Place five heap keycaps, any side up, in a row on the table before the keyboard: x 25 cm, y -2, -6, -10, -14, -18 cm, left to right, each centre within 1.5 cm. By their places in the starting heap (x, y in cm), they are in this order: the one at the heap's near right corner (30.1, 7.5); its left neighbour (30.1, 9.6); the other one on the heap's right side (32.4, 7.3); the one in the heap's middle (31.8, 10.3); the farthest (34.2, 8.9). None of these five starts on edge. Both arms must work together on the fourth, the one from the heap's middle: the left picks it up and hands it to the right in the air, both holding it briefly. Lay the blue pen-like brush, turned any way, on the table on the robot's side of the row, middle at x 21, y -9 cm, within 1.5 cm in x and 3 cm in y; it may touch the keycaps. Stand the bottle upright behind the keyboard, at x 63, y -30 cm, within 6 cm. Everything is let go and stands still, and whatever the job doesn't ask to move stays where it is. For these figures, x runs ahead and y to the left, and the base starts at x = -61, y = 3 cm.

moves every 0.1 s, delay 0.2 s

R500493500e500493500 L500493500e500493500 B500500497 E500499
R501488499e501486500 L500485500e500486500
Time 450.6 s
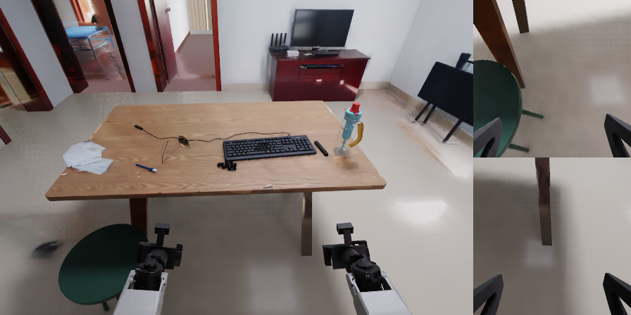C538 R587683363511560579599483500089e577652211 L435684364488561578598518501089e446652212 E500538

R501482499e501480500 L500479500e500480500
R501479500e501478500 L500478500e500478500
R501478500e501478500 L500477500e500478500
R501479500e501478500 L500477500e500478500
R502479499e501478499 L500477500e500478500
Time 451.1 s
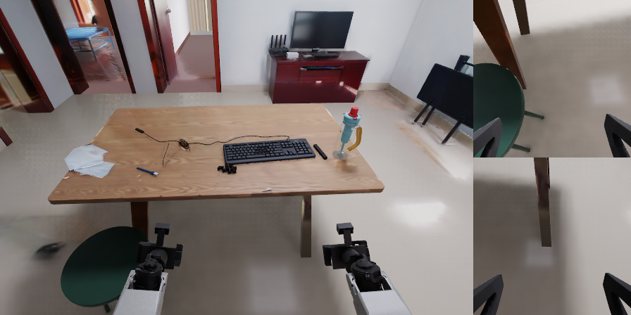C538 R587683363511560579599483499089e577653211 L435684364488561579598518500089e446653213 E500538

R501479499e500477500 L500477500e500477500
R501478499e500477500 L500477500e500477500
R501478500e501477500 L500477500e500478500
R500478500e501478500 L500478500e500478500
R501479500e501478500 L500477500e500478500
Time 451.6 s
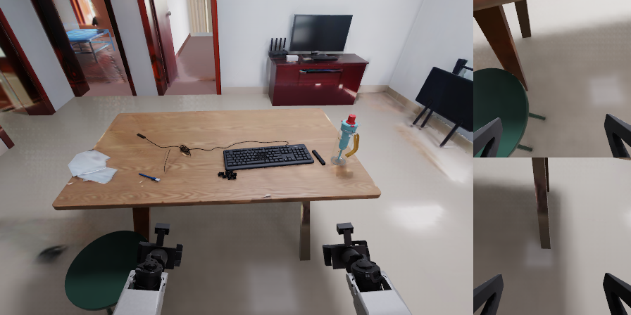C539 R588685363511560580599483500089e578656211 L436686364488561578598518501089e448655212 E500538

R501479499e501478500 L500478500e500478500
R501479499e501478500 L500478500e500478500
R501479499e501477500 L500478500e500478500
R502479500e501477500 L500477500e500477500
R502478500e501477500 L500477500e500477500
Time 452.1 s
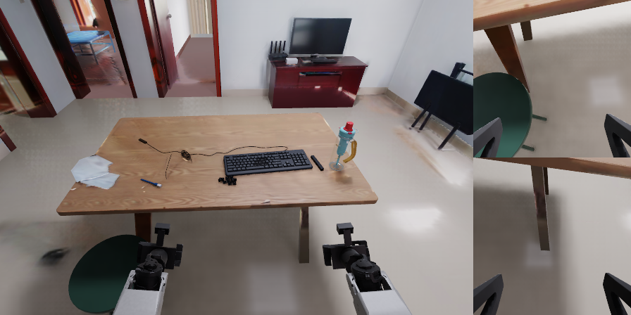C538 R590682364510560580599483500089e580652212 L438683364488561578598518501089e450652213 E500538

R501478500e500478500 L500477500e500478500
R500478500e500478500 L500478500e500478500
R500478500e500478500 L500478500e500478500
R501478500e501478500 L500478500e500478500
R501478499e501478500 L500478500e500478500
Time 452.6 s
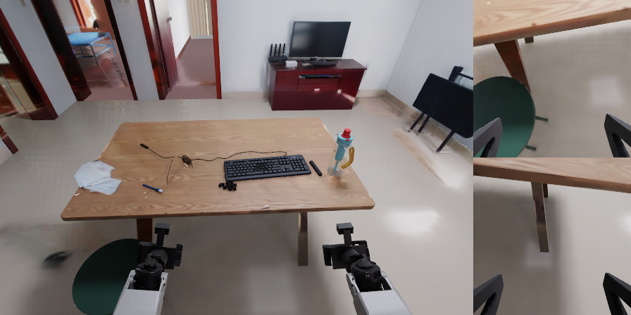C537 R588682365510560580599483500089e579652213 L436682366488561578598518501089e448651215 E500538

R501479499e500477499 L500478500e500478500
R501479500e500477500 L501478500e500477500
R500478500e501477500 L501477500e500477500
R500477500e501478500 L500477500e500478500
R501478500e500478500 L500478500e500478500
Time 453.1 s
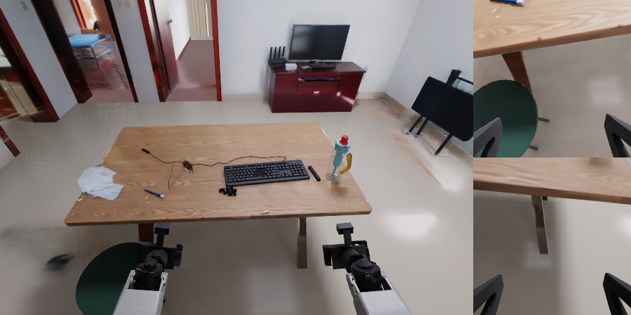C538 R585688361510560580599483501089e577658209 L433689360487561578598518502089e447658209 E500538

R501478500e500478500 L500478500e500478500
R501480500e500479500 L500479500e500479500
R500487500e501486500 L500486500e500486500
R500493499e501493500 L500493500e500493500
R501497500e501497500 L500497500e500497500
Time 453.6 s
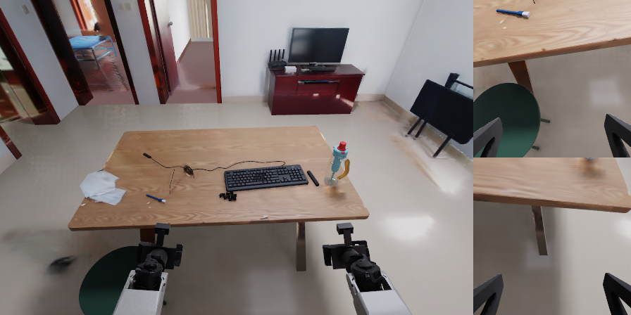C538 R592682365511560580599483500089e582653214 L440683366488561578598518501089e452653215 E500538

Re500499500 Le500499500
Re500499500 Le500499500
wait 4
B505500500
B510500501
B515500501
B519500501
B520500501
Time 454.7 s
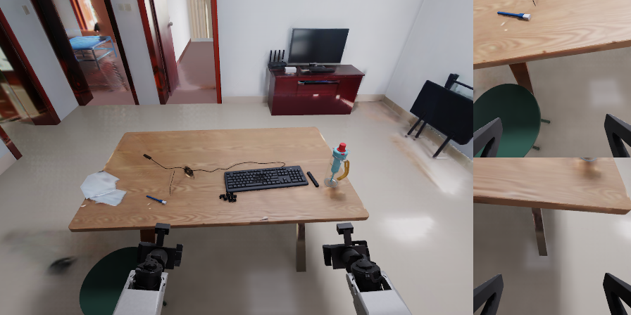C538 R593685366511560580599483500089e584655215 L441686367488561578598518501089e453655216 E500538

B520500501
B520500501
B520500501
B521500500
B521500500
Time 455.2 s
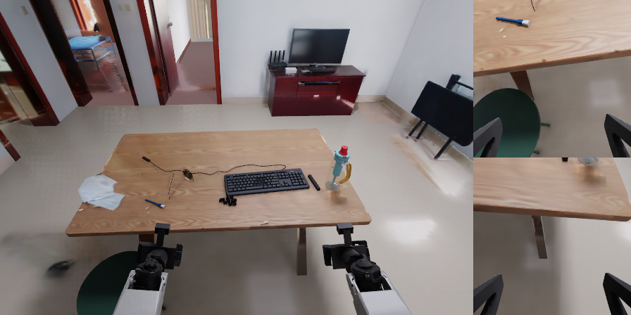C538 R589686365511560579599483499089e578656213 L437687367489561579598518500089e448656216 E500538

B521500501
B521500501
B520499501
B520499501
B520499501
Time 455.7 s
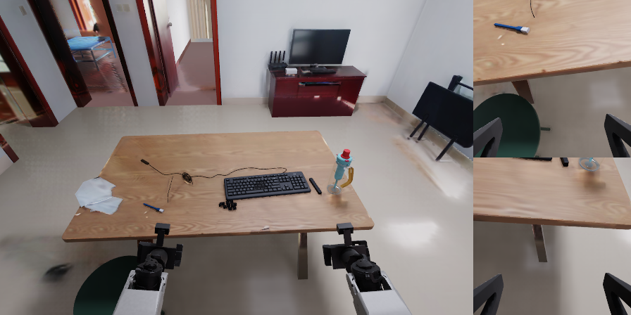C538 R589687365510560580599483501089e581657213 L437688365487561578598518502089e451657214 E500538

B520499501
B520499501
B520499501
B520499501
B521499501
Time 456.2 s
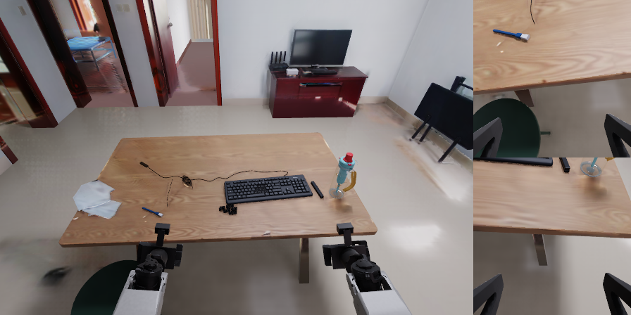C538 R590685361510560580599483501089e582655209 L438686360487561578598518502089e451655209 E500538

B521499501
B521499501
B521499501
B520499501
B520499501
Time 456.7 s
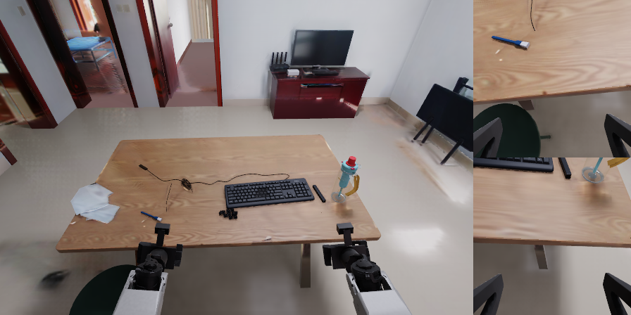C538 R589684365510560580599483500089e581655213 L437685365487561578598518501089e450654214 E500538

B520499501
B520499501
B520499502
B520499501
B520499501
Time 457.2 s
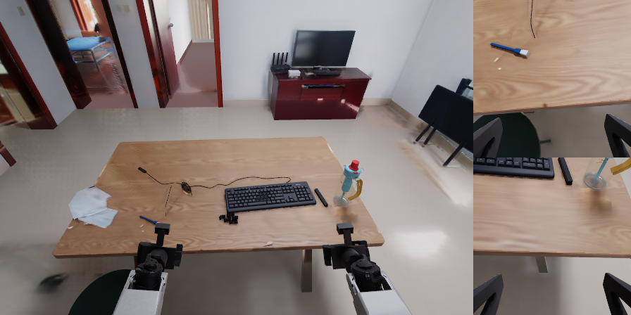C538 R588686366510560580599483500089e578656214 L436687366488561578598518501089e448656215 E500538

B521499501
B521499501
B521499501
B521499501
B520499501
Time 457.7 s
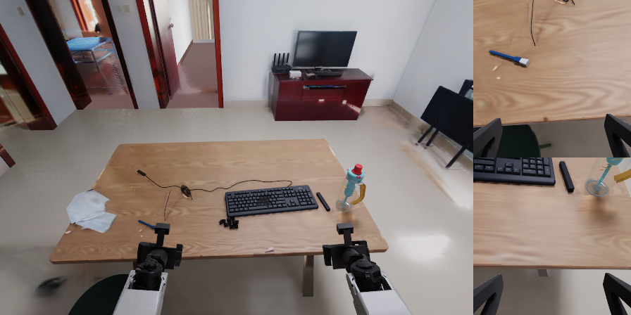C538 R588684367510560580599483500089e580654215 L436685367487561578598518502089e449654215 E500538

B520499501
B520499501
B520499501
B520499501
B520499502
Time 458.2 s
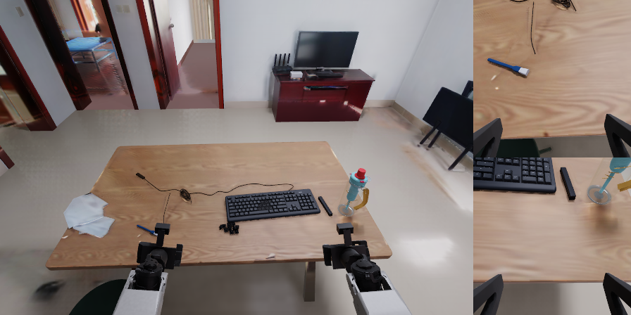C538 R588688368510560580599483500089e579658216 L436689368488561578598518501089e448658217 E500538

B520499502
B521499501
B521499501
B521499501
B520499501
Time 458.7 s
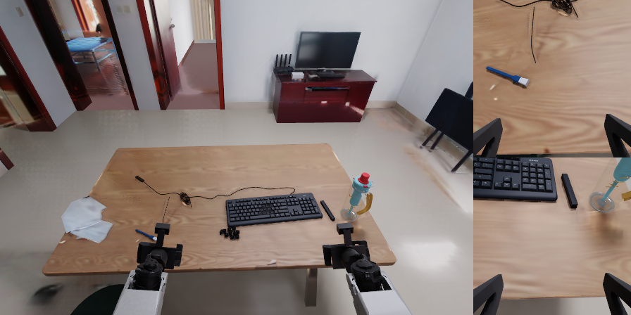C538 R587683366510560580599483500089e578654214 L435684367488561578598518501089e447653215 E500538

B520499501
B520499501
B520499501
B520500501
B520500501
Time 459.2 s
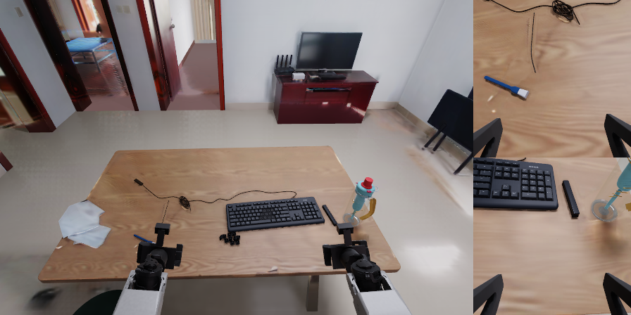C537 R590684368511560579599483499089e580654216 L438685369488561579598518500089e449654217 E500538

B521500501
B521500501
B521500501
B521500501
B520500501
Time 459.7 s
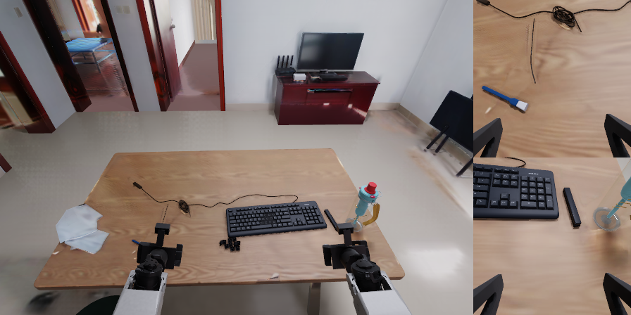C538 R590687364510560580599483501089e581657212 L438688363487561578598518502089e451657212 E500538

B520500501
B520500501
B520500501
B520500501
B520500501
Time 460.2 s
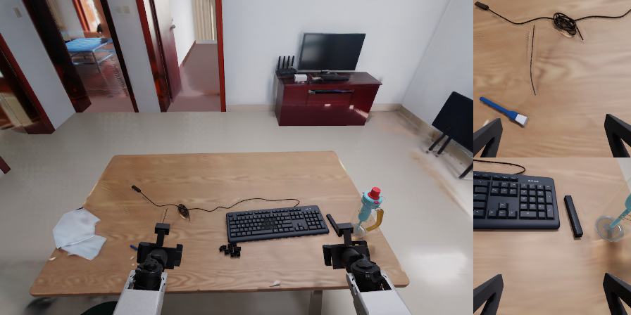C538 R585688369511560579599483500089e576658217 L433689370488561578598518501089e445658219 E500538

B521500501
B521500501
B521500502
B521501501
B520501501
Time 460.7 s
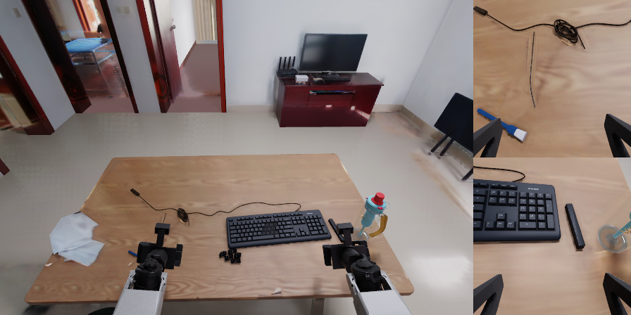C538 R590682366510560580599483501089e582653214 L438683366487561578598518502089e451652215 E500538

B520501501
B520501501
B520501501
B520501501
B521501502
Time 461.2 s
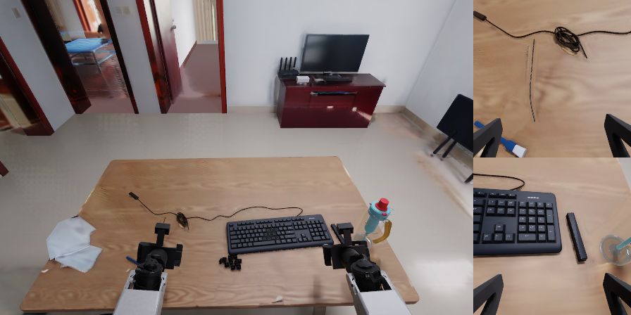C538 R587687365510560580599483501089e579657213 L435688364487561578598518502089e449657213 E500538

B516501501
B511501501
B506502500
hold
hold
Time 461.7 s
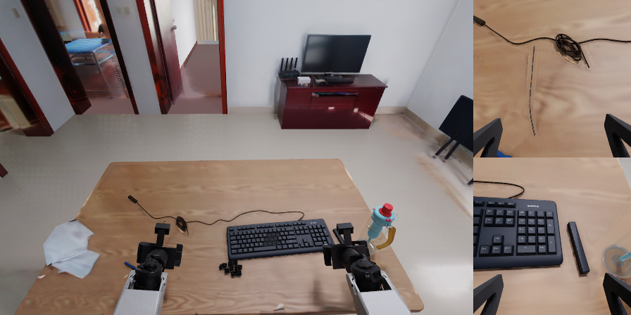C538 R587682364510560580599483501089e579653212 L435683363487561578598518502089e448652212 E500539

hold
hold
E500591
E500591
E500551
E500506
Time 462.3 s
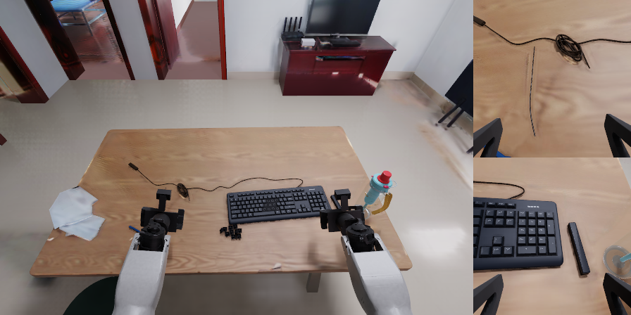C545 R589684364510560580599483500089e580654212 L437685364488561578598518501089e449654213 E500548

hold
hold
R490500498503496499500 L492500499497509502500
R480502497505491498500 L485500498495517505500
R466506494506483496495 L473498497493524509492e420480504
R462508491506478494495 L467499496491527510492e410472509
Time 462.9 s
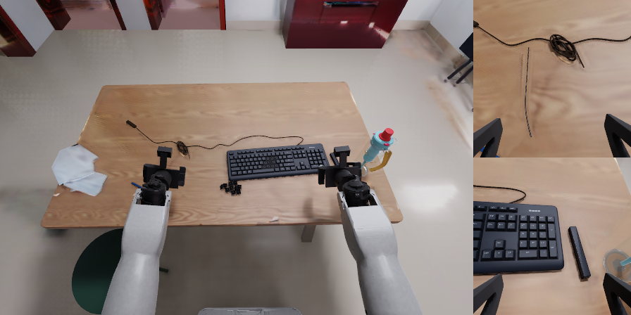C556 R587680362507556583598482504089e585651209 L442682362496563578598518490089e445649212 E500556

R466507492503475494486 L470500497490531511489e406464514
R469506493500474494489 L474499497489535512493e404457520
R473504495498475494485 L472500496488537513490e405450526
R474500498498475494491 L467500495487540514494e407444530
R474498500496475493486 L463499495487542515491e410439536
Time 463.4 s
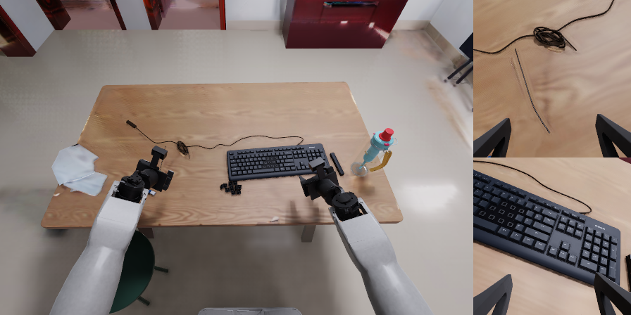C556 R566685357474554580586476545068e599648208 L435683361514570570588525459071e419641215 E500556

R475499500494476493491 L461499494486544515494e418437541
R476498501492477492486 L459499494485545516490e427437545
R476498502491478491491 L456499493485545517494e438439547
R476497503490478489487 L453497495486544517491e451445548
R479495504491481489491 L453494497487540516494e465453547
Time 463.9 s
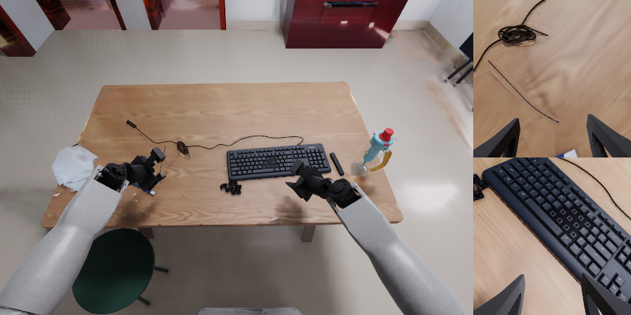C556 R549687353449567554555477580045e613642222 L432685359533580549556525421055e399627226 E500556

R487494506494487492495 L462492501491527511500e478467533
R487494506494488492490 L468493501492525510493e487474532
R490497504495491492490 L479494504497514506493
R484501500493489491495 L486495506497514505500
R488496503495491493500 L494500500497511503500
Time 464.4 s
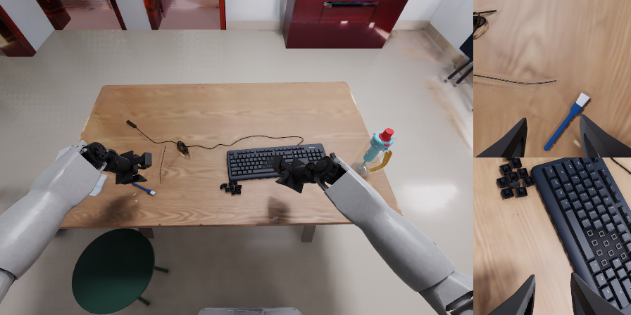C556 R539688352450581529528484595025e617637241 L418684358535591521511518402042e388614240 E500556

R477497503493486487489 L489500501495514505493
R468496502491482481489 L486498501494520505493
R451498500489478474493e463475574 L480499503493524507495
R439496500489477468500e445471583 L481498506494524507500
R436497501493483472500e439477570 L483504504496518505500
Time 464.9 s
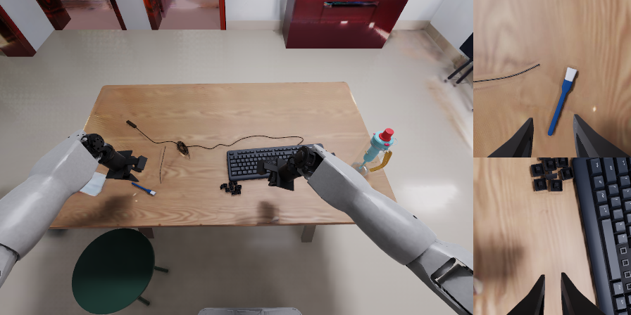C556 R530690349463593508505493600014e612632257 L412686355530595500478507403034e390611249 E500556

R433499501496488476500e435483557 L484510503497513503500
R439500502499493484500e441491538 L490513501498506502500
R449501502501496492500e452498521 L495514499
R470504502 L501509500
R491511498 L501508500
